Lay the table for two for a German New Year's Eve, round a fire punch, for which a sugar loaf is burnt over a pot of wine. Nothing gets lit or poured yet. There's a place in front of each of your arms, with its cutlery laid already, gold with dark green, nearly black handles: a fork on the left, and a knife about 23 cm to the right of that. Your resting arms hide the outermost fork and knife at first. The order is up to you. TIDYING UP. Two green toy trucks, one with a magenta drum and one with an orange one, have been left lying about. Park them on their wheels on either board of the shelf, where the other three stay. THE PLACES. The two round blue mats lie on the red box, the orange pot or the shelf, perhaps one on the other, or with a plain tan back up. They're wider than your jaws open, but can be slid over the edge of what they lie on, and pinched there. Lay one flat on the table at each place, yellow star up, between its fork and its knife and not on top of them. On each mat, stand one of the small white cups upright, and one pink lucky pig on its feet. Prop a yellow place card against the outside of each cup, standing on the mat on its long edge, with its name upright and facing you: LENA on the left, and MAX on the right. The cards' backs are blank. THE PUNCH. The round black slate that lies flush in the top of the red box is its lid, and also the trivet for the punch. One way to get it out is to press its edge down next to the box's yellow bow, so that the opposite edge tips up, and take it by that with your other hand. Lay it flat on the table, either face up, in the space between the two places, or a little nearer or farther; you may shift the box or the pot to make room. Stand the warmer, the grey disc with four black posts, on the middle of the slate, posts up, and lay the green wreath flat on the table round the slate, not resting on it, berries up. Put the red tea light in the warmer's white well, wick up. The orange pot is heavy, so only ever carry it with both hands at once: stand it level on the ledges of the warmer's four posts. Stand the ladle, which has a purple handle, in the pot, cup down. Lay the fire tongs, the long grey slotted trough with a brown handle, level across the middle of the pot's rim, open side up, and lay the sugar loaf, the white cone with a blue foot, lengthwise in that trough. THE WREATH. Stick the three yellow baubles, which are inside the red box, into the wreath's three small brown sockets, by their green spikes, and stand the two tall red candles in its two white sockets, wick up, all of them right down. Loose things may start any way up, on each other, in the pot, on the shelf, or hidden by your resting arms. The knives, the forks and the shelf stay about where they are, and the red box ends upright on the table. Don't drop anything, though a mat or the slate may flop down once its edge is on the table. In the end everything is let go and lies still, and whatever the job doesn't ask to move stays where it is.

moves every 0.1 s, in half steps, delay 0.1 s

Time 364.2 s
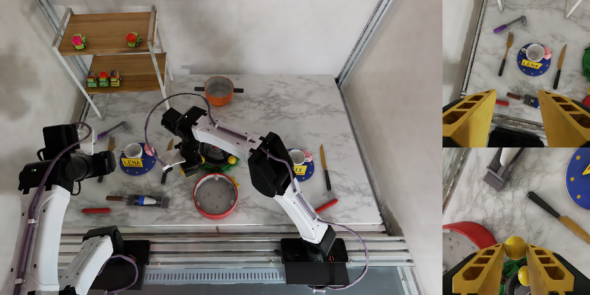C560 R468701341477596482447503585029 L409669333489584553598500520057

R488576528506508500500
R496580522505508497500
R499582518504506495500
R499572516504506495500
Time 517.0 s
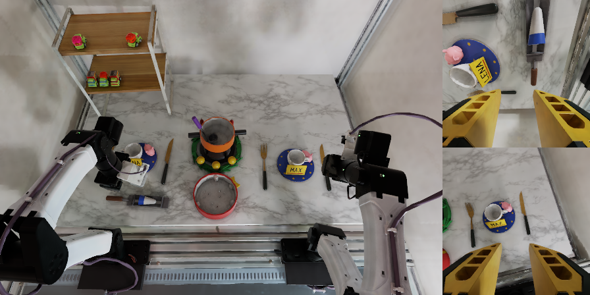C560 R585668330512583554597500477038 L416691325494600504490504401043

L471568463491494487500
L492564477493500488500
L507544491496506491500
L512532495496506491500
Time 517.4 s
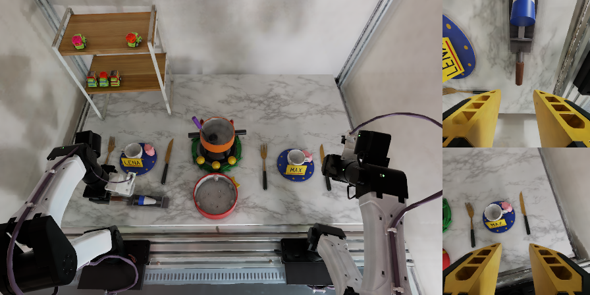C560 R585668330512583554597500477038 L411698320496600501495501400043

L510524494496504491500
L511524491494502492500
L512524487492502491500
L513524485492502491500
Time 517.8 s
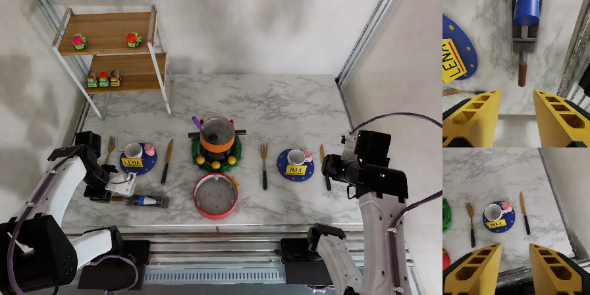C560 R585668330512583554597500477038 L411698321496600503494503400043

L510520486492502491500
L507514491493500494500
L503508497
L501504498
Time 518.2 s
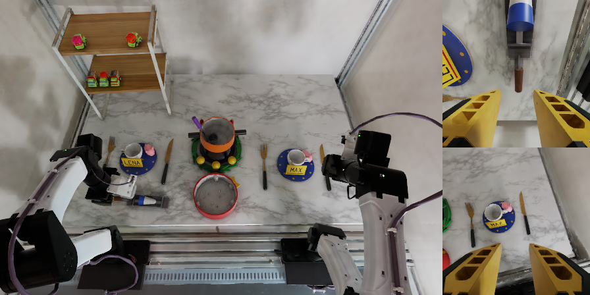C560 R585668330512583554597500477038 L412701320500600500493500400043

hold
hold
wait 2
L500518500
L502536501
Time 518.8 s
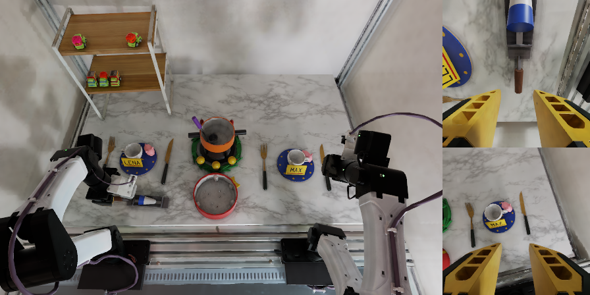C560 R585668330512583554597500477038 L412701320500600500493500400043

L501546502
L502542509
L500536515508500502500
L499532516510500503500
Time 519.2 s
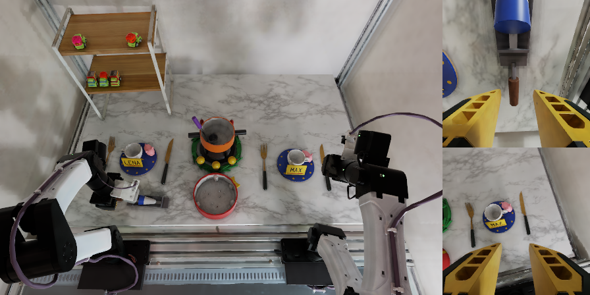C560 R585668330512583554597500477038 L413709318501600497493497400043

L499528512508500502500
L499524512
L499514510
L499506510
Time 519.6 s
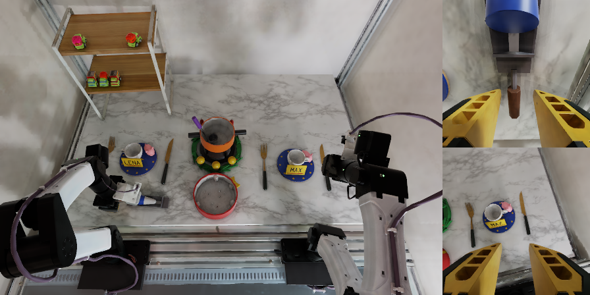C560 R585668330512583554597500477038 L413713318501600499493499400043

L500500508
L500498506
L501498504
L501498504
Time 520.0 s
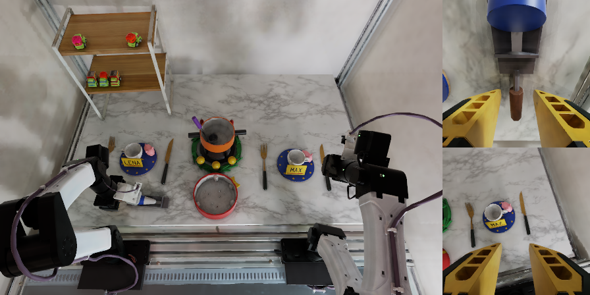C560 R585668330512583554597500477038 L413714319500600500493500400043

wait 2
L499498502499500502494
L499498502499498502494
L499498502499500502488
L499498502499500502488
L499500502499498502488
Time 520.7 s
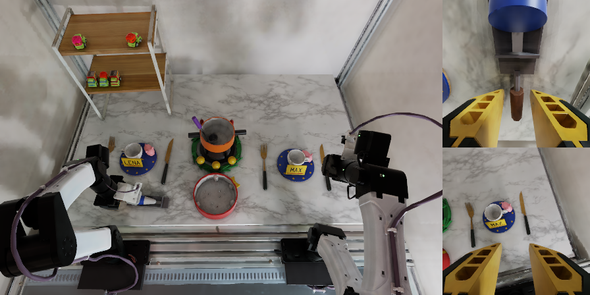C560 R585668330512583554597500477038 L413714319500600500493500400029

L498500501499498502488
L498498501499498502488
L498498501500500500489
L497498503500500500491
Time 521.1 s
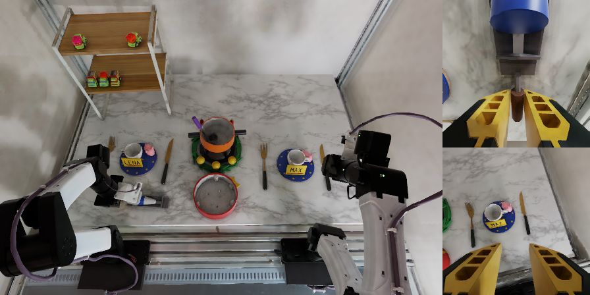C560 R585668330512583554597500477038 L413714319500600500494500400016

L497498503500500500494
L497498503500500500494
L498498501500500500504
L499498498
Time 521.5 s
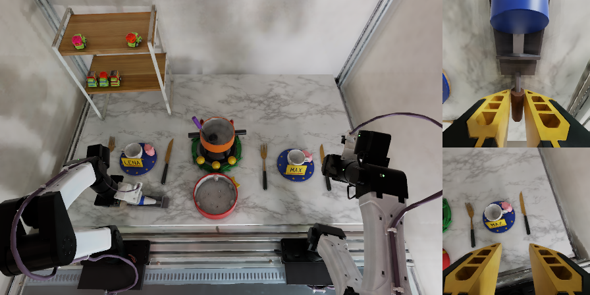C560 R585668330512583554597500477038 L413714319500600500494500400016

L498472499
L498448501
L500450500
L502466492
L506486479
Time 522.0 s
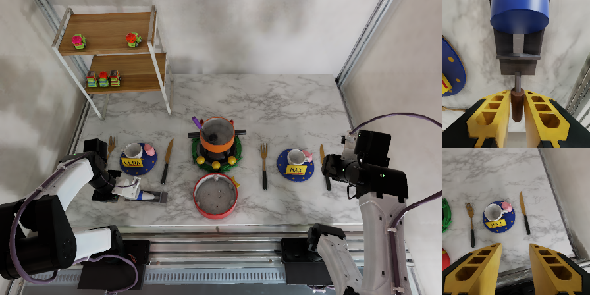C560 R585668330512583554597500477038 L412709322499600502494502400016

L507492477494500498500
L505492483
L504492485
L503494488
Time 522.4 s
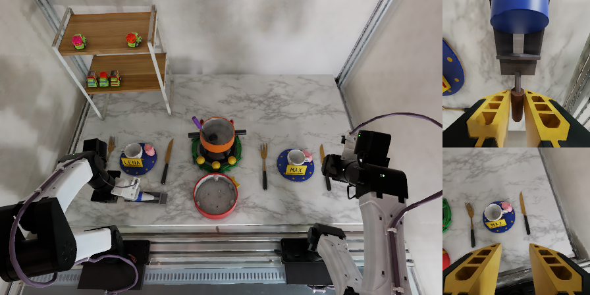C560 R585668330512583554597500477038 L412708321500600501494501400016

L503498490
L502500494
hold
hold
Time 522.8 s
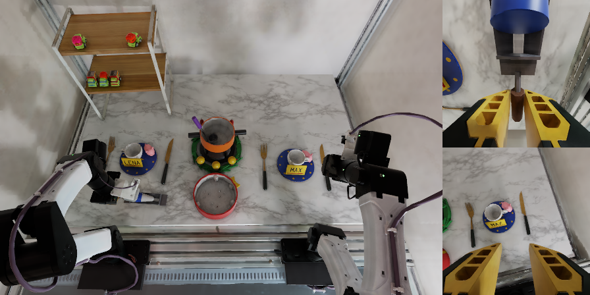C560 R585668330512583554597500477038 L412707319500600500494500400016

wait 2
L520474504500490500500
L538446507500478500500
L565412519500464500500
L579394529500448500500
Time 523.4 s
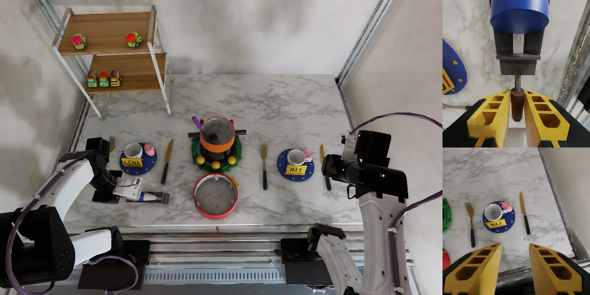C560 R585668330512583554597500477038 L416703320500600500497500400016

L593392531496438499500
L596398527492428500500
L604412530488422499500
L609422535487418501500
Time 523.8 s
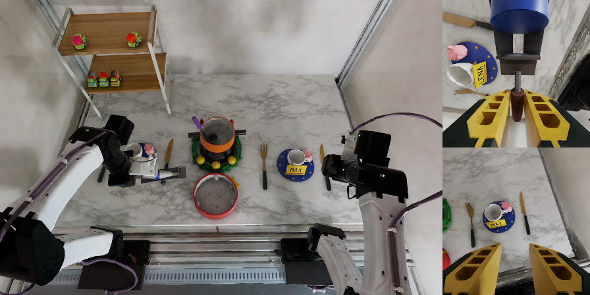C560 R585668330512583554597500477038 L432684328501600504517504402016

L615434543489416501500
L621444549491414502500
L621462551494416500500
L619476550496418501500
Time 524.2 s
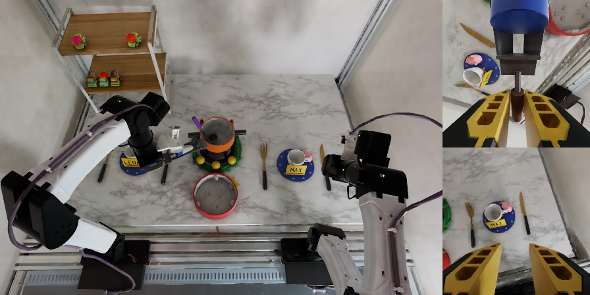C560 R585668330512583554597500477038 L452672336500600501549501413016

L615494547496422501500
L617504550498424499500
L616520552498428499500
L616530552501432498500
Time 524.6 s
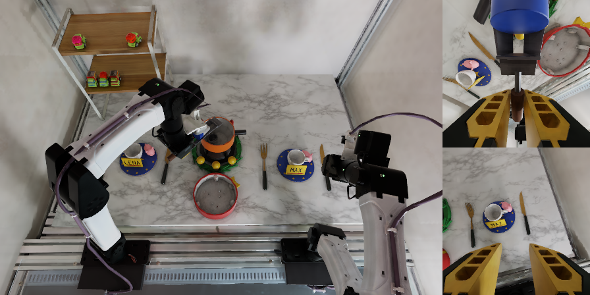C560 R585668330512583554597500477038 L470670343499600500575501434016

L594546543501446498500
L572558533501460498500
L543556523501474498500
L535550524504484495500
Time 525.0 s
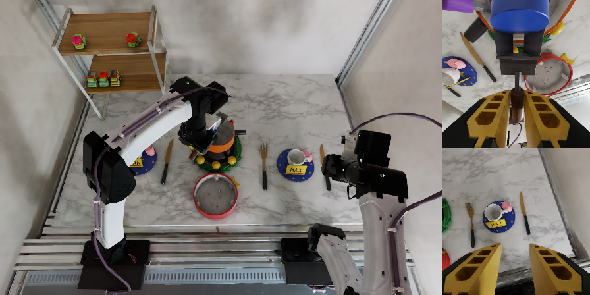C560 R585668330512583554597500477038 L482675347497600498588501453016

L530540525505490495500
L526536520504494495500
L526530520504496495500
L524530519
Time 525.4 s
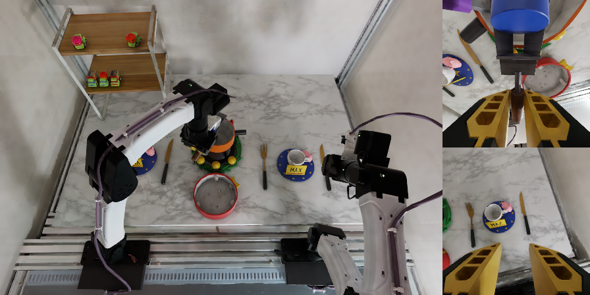C560 R585668330512583554597500477038 L483677348498600498591501458016

L522530519
L522530517
L520526516
L516518511
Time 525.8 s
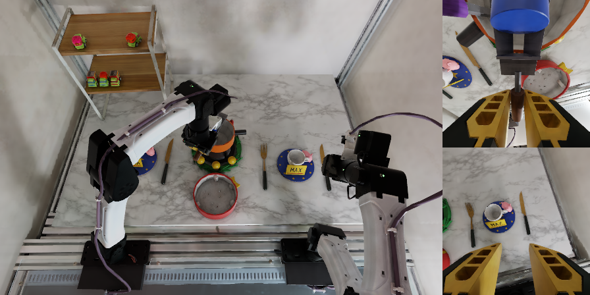C560 R585668330512583554597500477038 L484680349499600499591501459016

L510508507
L506500502
hold
hold
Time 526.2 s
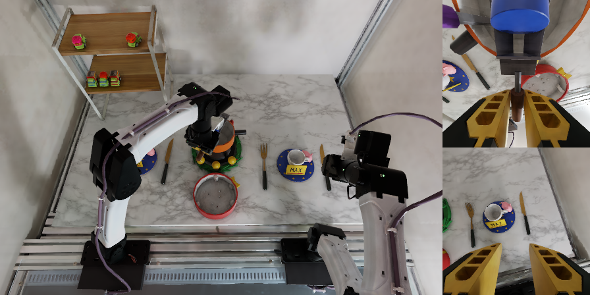C560 R585668330512583554597500477038 L486681350500600500591500459016

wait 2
L499508502502502501500
L499520504
L499522504
L499514504
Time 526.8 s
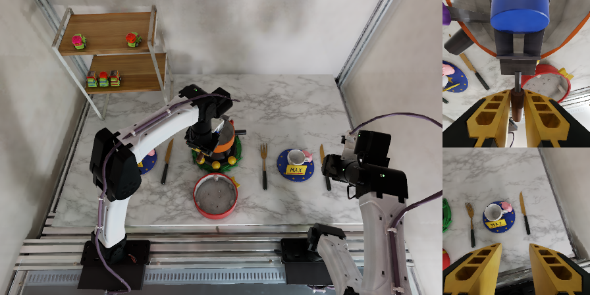C560 R585668330512583554597500477038 L485684350499600499591500459016

L500502506
hold
L496498501
L496498501
L496498501
L496498499
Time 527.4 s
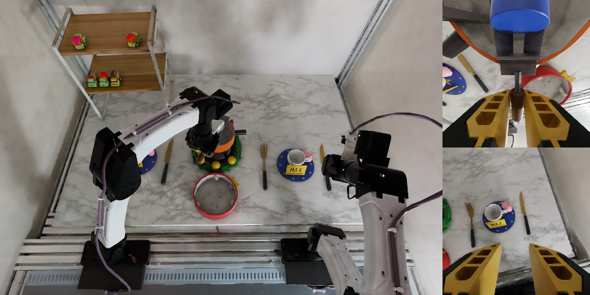C560 R585668330512583554597500477038 L486685350500600500591500459016

L496498499
hold
hold
hold
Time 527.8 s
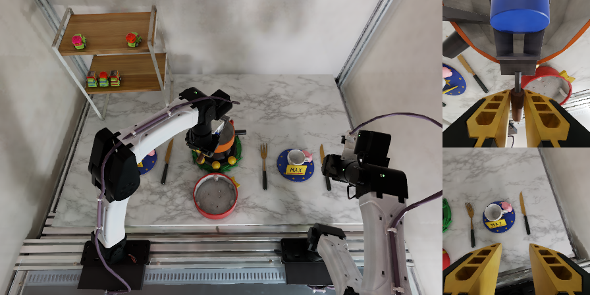C560 R585668330512583554597500477038 L486685350500600500591500459016

hold
hold
L498498499499502502521
L496498499499502502521
L495480496498500501514
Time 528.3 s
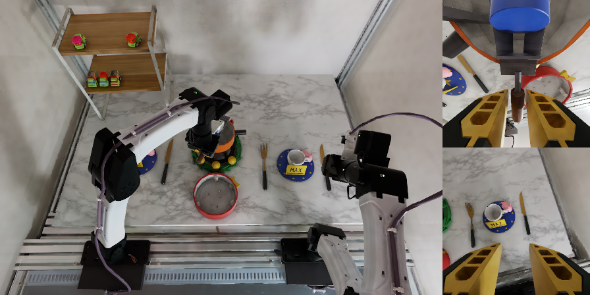C560 R585668330512583554597500477038 L486685350500600500591500458029

L493464494
L493454494
L495448495
L489432495501498498500
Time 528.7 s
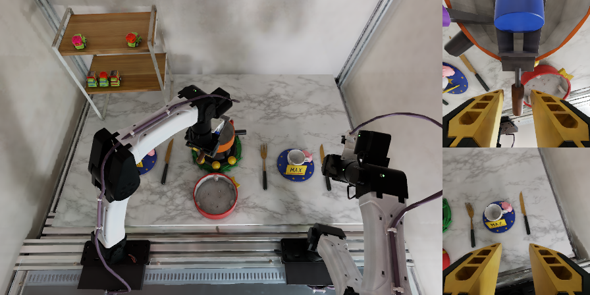C560 R585668330512583554597500477038 L486681350501600501591500458036

L481420493503496497500
L459428492508488494500
L438440493511482491500
L420458490513478491500
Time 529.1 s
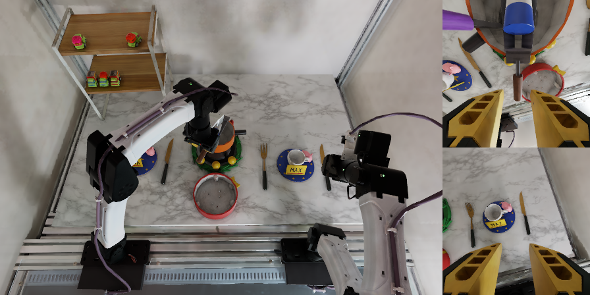C560 R585668330512583554597500477038 L484675349502600503591499458036

L418476495518474488500
L413488498524472488500
L402490501530470490500
L379484501539462488500
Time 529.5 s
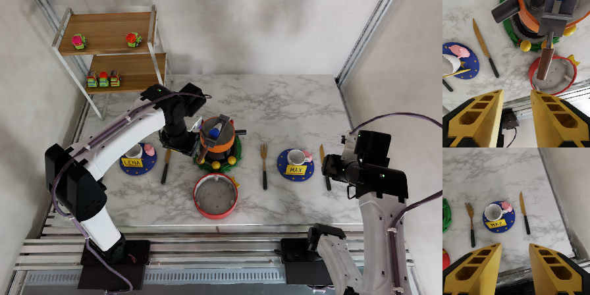C560 R585668330512583554597500477038 L469673344504600507594498467036

L363478499545458488500
L354476496548456491500
L351472497550458493500
L351474499549460497500
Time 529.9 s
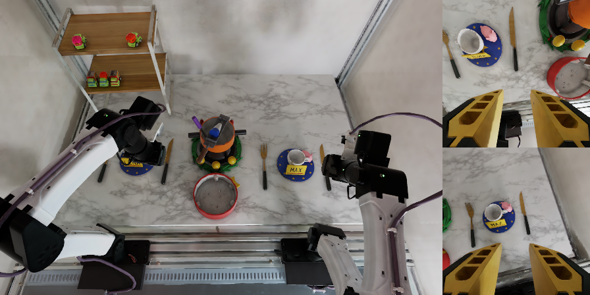C560 R585668330512583554597500477038 L445672337505597524599498487036

L347476496547462503500
L361478498543466508500
L375478500538472511500
L413480506531482509500
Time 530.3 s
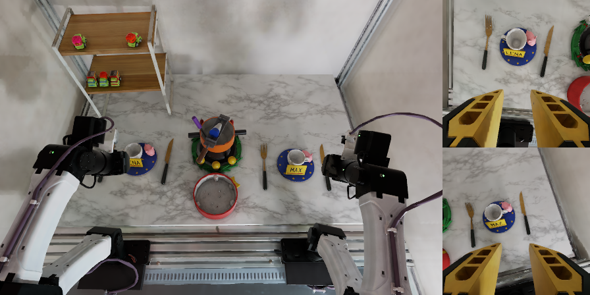C560 R585668330512583554597500477038 L420671332496590542599499512036

L438480512525488507500
L474480520520498504500
L491480524516502501500
L497480524513502499500
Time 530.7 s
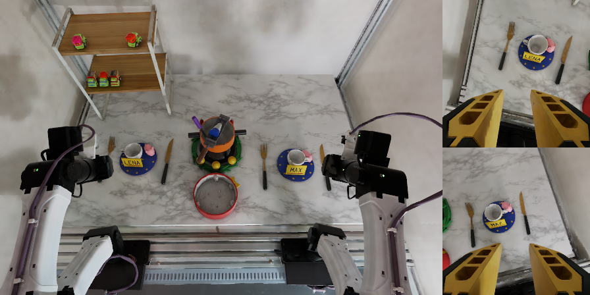C560 R585668330512583554597500477038 L410671330488587548598502520036

L498480522513502498500
L498482522513500498500
L498482522513500498500
L499484518511500499500
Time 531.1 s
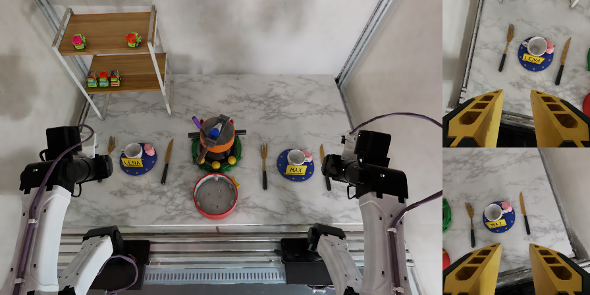C560 R585668330512583554597500477038 L409671331489586549598502519036

L499486512506500500500
L500490508
L498492506
L499492504
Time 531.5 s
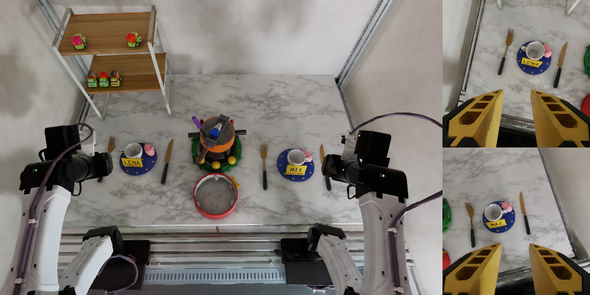C560 R585668330512583554597500477038 L409670333489585552598501519036

L499492504
L499494502
L499494502
L499496502
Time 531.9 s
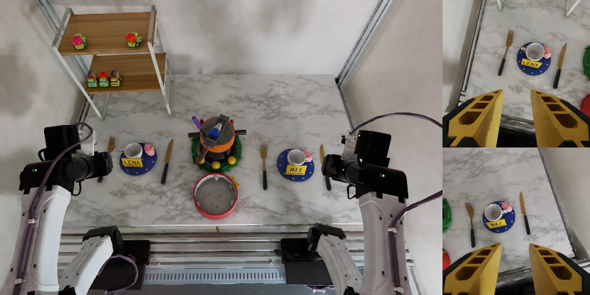C560 R585668330512583554597500477038 L409669333489584553598501519036

hold
hold
hold
hold
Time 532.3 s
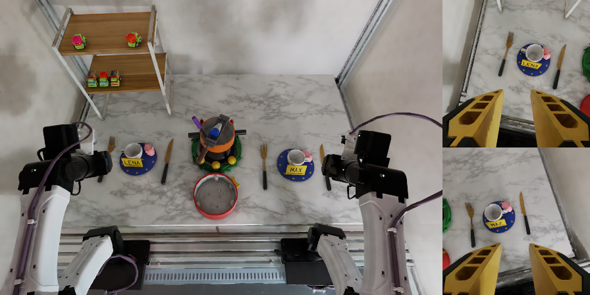C560 R585668330512583554597500477038 L409668333489584553598501519036

hold
hold
hold
hold
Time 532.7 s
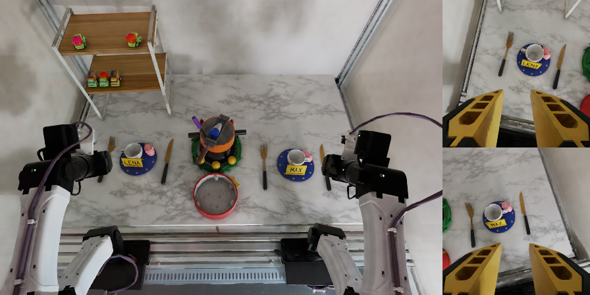C560 R585668330512583554597500477038 L409668333489584553598501519036

hold
hold
hold
hold
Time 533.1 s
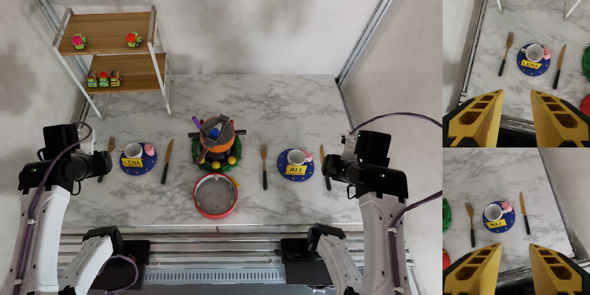C560 R585668330512583554597500477038 L409668333489584553598501519036

hold
hold
hold
hold
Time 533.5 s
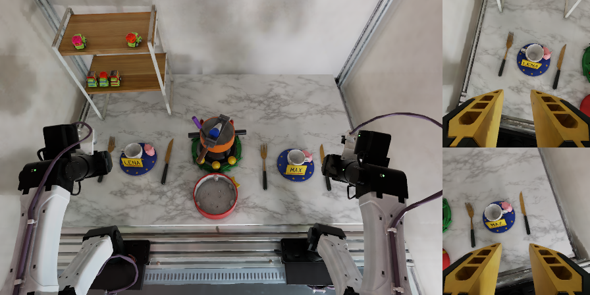C560 R585668330512583554597500477038 L409668333489584553598501519036

done
